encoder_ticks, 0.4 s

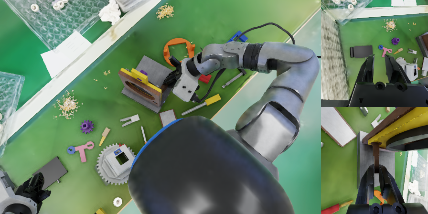R joints -17 -66 40 -2 -10 -22 26, 225 -141 64, 31 60 -74, 81 24 53, 8. L joints -6 83 24 -9 -95 77 5, 251 257 177, 48 -27 -83, -19 -96 20, 20. Camera 91 14 765, 14 -13 -98, -69 -72 0
1850,1295,2501,2030,1937,1793,2347,8,1974,2992,2323,1941,966,2924,2100,20

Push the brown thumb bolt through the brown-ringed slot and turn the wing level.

1916,1314,2483,2058,1803,1725,2161,0,1974,2992,2323,1941,966,2924,2100,20
